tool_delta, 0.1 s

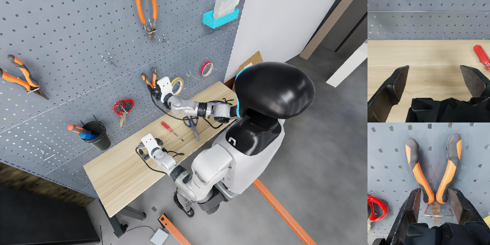R -140 537 562, -69 -4 73, 73 -1 69, 43. L -179 750 366, -54 53 66, 77 0 63, 82. Camera 835, 0 83 55, 100 0 0

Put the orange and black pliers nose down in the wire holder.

R495505500497498500534 L500500500
